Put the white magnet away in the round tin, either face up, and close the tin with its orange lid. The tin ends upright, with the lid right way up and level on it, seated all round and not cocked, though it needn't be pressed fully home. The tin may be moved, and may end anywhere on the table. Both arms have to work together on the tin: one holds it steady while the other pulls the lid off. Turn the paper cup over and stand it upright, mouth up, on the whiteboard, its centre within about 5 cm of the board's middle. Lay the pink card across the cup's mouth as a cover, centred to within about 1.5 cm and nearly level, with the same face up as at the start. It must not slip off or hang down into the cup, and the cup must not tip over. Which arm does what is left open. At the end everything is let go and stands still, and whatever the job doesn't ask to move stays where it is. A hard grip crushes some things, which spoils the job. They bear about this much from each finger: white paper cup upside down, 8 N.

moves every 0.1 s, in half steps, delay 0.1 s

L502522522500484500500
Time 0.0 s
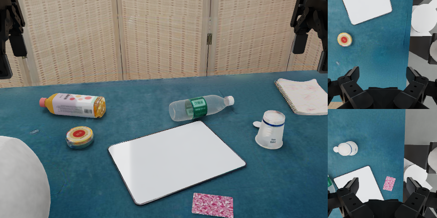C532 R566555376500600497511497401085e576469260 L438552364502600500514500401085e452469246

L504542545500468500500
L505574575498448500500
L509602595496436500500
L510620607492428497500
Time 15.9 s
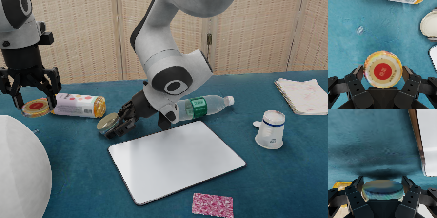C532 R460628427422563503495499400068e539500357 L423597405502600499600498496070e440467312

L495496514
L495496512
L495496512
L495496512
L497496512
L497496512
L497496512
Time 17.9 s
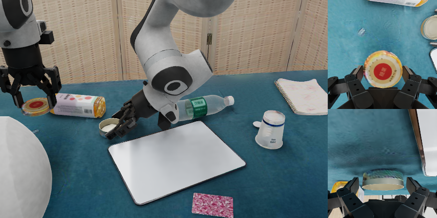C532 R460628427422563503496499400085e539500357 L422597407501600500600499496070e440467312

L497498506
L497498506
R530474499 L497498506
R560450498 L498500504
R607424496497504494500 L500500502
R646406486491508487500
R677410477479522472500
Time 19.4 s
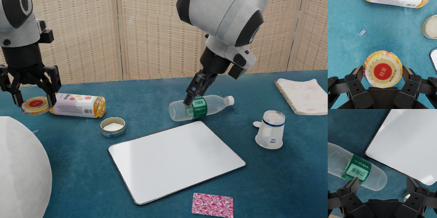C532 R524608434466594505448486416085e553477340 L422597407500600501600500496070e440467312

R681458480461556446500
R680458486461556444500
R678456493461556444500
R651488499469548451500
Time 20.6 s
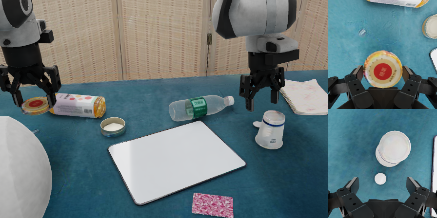C532 R570613432510597479413499451085e551484348 L422597407501600500600499496070e440467312

R507496507500508496500
R506496505500508496500
R506498503500508496500
R506498501498508496500
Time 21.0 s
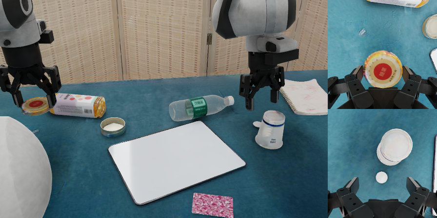C532 R570613433511597479413499451085e551484348 L422597407501600500600499496070e440467312

R506500501498508496500
R506500501498508496500
R506500501498508496500
R506500501498508496500
R506500501498508496500
R504500498498506498500
R504500498
R504500498
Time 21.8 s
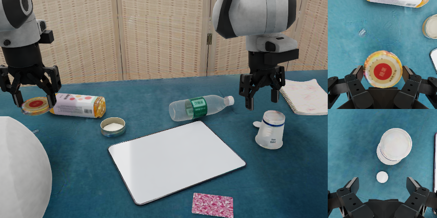C532 R570613433511597479412500453085e551484348 L422597407501600500600499496070e440467312

hold
hold
hold
hold
hold
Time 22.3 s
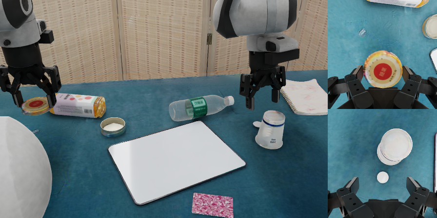C532 R571613433510597479411500454085e551484348 L422597407501600500600499496070e440467312

hold
hold
hold
hold
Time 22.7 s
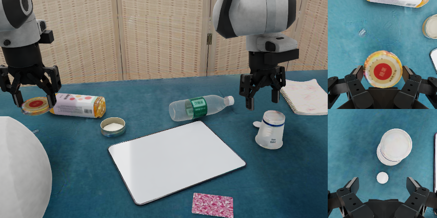C532 R571613433511597478411499454085e551485349 L422597407501600500600499496070e440467312

hold
R500520500500498498461
R500540500500498498461
R500554502500500498462
R499562506502500498477
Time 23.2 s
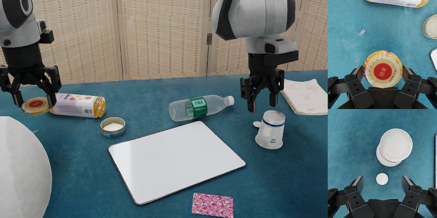C532 R571615432511597477411499454062e550486349 L422597407501600500600499496070e440467312

R499556508504500500492
R497546512
R495532512506500503500
R493524511506502505500
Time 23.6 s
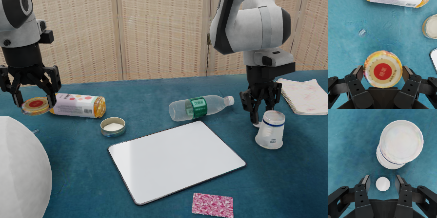C532 R571623432514596476412501453046e549490353 L422597407501600500600499496070e440467312

R491518511506502505500
R491516511506502505500
R491512511506502505500
R491512511506502505500
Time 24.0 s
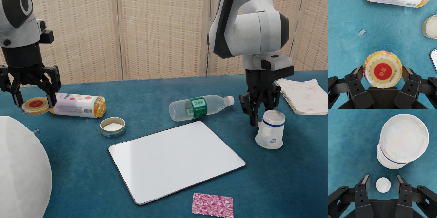C532 R571625432514596476412501453046e549491354 L422597407501600500600499496070e440467312

R491510511508502505500
R493508509507502507500
R493506509505502507500
R493506507505502507500
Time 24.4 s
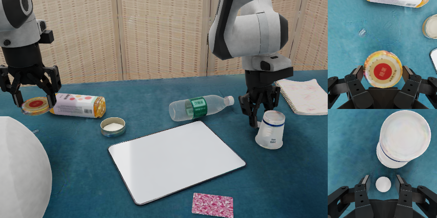C532 R571626432514596476412501453046e549492354 L422597407501600500600499496070e440467312

R493504507506502505500
R491504507506502505500
R491504507506502505500
R491504507506502505500
R491504507506502505500
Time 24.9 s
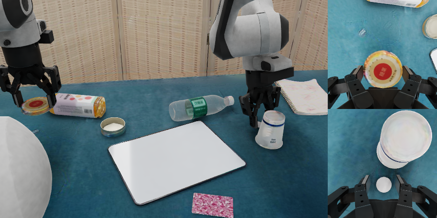C532 R571626432513596476412501453046e549492354 L422597407501600500600499496070e440467312

R493504505504500504500
R496504502
hold
hold
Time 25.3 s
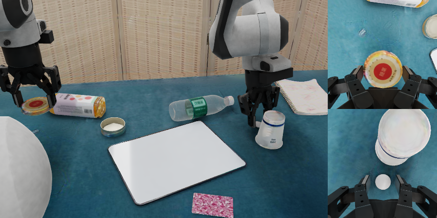C532 R570627433512597478411500455046e549492354 L422597407501600500600499496070e440467312

hold
hold
hold
hold
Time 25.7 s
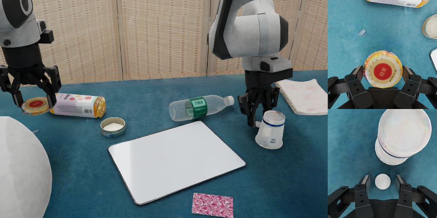C532 R570627433511597478411500454046e549492355 L422597407501600500600499496070e440467312

hold
hold
R500500498500500500460
R500502498500500500460
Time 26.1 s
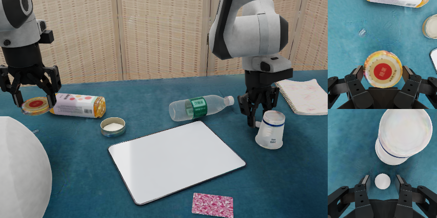C532 R570627433511597478412500453046e549492355 L422597407501600500600499496070e440467312

R500502498500500500460
R500502498500500500470
R502502498500500500473
R502502498500500500473
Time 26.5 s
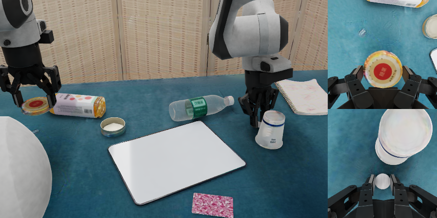C532 R570627433511597478412500453027e549492354 L422597407501600500600499496070e440467312

R502462498500500500473
R502422498
R498368498
R493320493
R441334486498496498490
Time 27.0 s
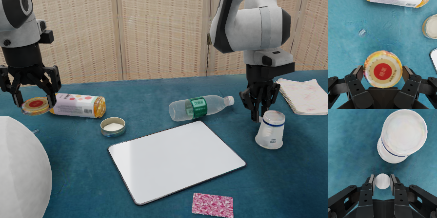C532 R570620435511597479411500454027e549489352 L422597407501600500600499496070e440467312

R396368478
R354426472499496494490
R334474468497494492490
R330500469495492489490
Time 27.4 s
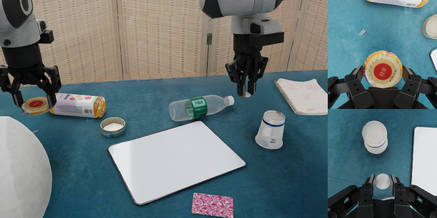C532 R554602435507598481413497451027e549481343 L422597407501600500600499496070e440467312

R338508474495494487490
R345506485497494488490
R348504495497496488490
R347506499497496488490
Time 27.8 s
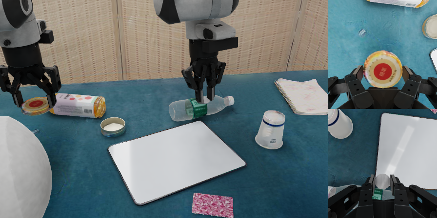C532 R525604429508598480416496446027e542482341 L422597407501600500600499496070e440467312

R343506503499496488490
R339508504499496488490
R335510504499496488490
R333510504499496490490
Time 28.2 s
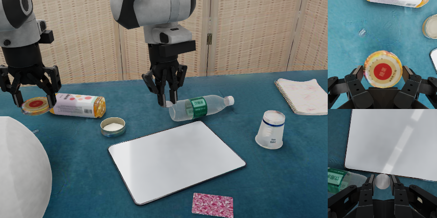C532 R500606427510598481419497442027e534488342 L422597407501600500600499496070e440467312

R331510505499498490490
R342518509501498490490
R354524510501500492490
R402538515501502492490
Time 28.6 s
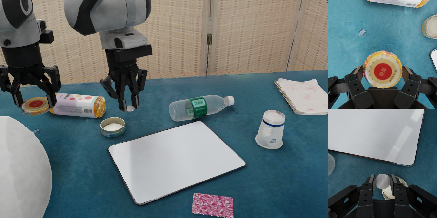C532 R474609425512597481422497438027e524498344 L422597407501600500600499496070e440467312

R444546517501504492490
R480542518501506492490
R496530516499506494490
R499516512500508496490
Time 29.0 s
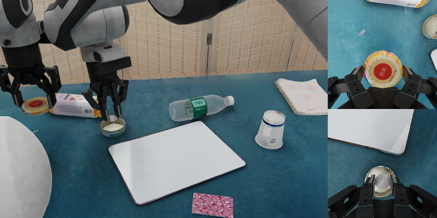C532 R464618426514597481423499436027e519509347 L422597407501600500600499496070e440467312

R499506512500508496490
R497500512500508496490
R495498512502506498490
R495498510502506498490
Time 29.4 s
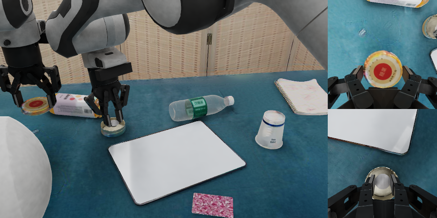C532 R465621426515597480423499437027e518511348 L422597407501600500600499496070e440467312

R495496510502508498490
R493494509502508498490
R493492509502506498490
R493492511502506498490
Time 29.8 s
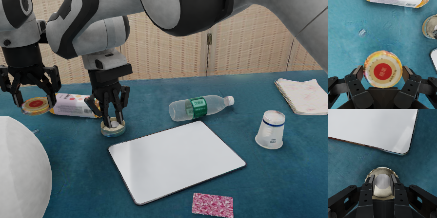C532 R465622426515597480423499437027e518512348 L422597407501600500600499496070e440467312

R493490511502506498490
R493490511502506498490
R495490510502506498490
R495490510502506498490
R495490510502506498490
R495490510502506498490
R495490510502506498490
R495492510502506498490
R497494506
R502496502
R504498500
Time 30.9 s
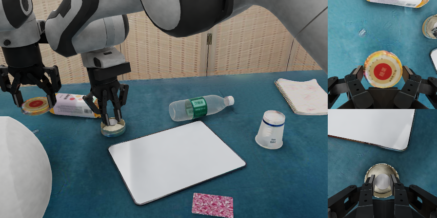C532 R464621427514597481421499438027e518512348 L422597407501600500600499496070e440467312

R504498498
R504498498
R504498498
R504498498
R504498500
R504498500
R504498500
R504498500
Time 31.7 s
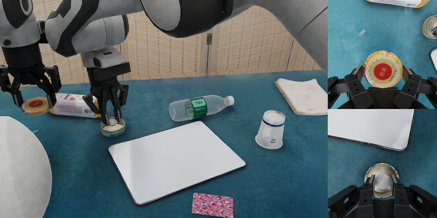C532 R463621427514597481421499439027e518512348 L422597407501600500600499496070e440467312

R504498498
R504498500
R504498500
R504498500500500498514
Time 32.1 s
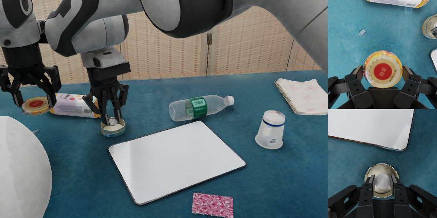C532 R463621427514597481421499439027e518513348 L422597407501600500600499496070e440467312

R504498500500500498513
R504498500500500498513
R504498500500500498508
R504498500
